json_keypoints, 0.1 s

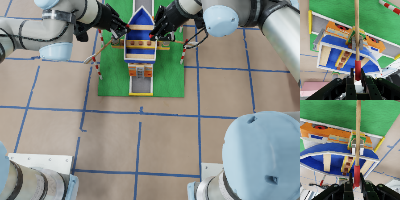R 516 -39 252, -3 55 -83, -96 -25 -14, 18. L 540 60 258, 35 -52 -78, 90 41 14, 18. Camera -4 -44 900, 39 1 -92, 5 -100 1
{"right": {"points": [519.4, -105.5, 352.0, 534.4, -34.1, 254.9, 498.1, -43.7, 249.6]}, "left": {"points": [497.7, 122.2, 351.3, 557.2, 68.1, 260.3, 523.1, 52.5, 255.2]}}

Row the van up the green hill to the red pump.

{"right": {"points": [527.7, -106.0, 354.5, 552.6, -35.3, 258.8, 514.9, -40.0, 253.3]}, "left": {"points": [509.9, 123.9, 353.1, 565.1, 66.3, 261.5, 529.6, 53.3, 256.2]}}
